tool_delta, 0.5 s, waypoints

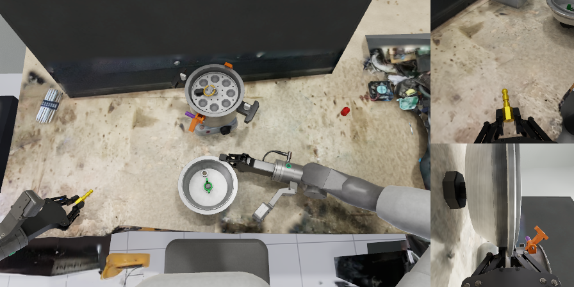R 16 783 244, -97 0 25, 0 -100 1, 5. L -353 786 127, 57 58 58, 72 -1 -69, 16. Camera 849, 0 94 34, 100 0 0

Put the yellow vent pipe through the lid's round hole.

R500500500500500500495 L599579598460500553484
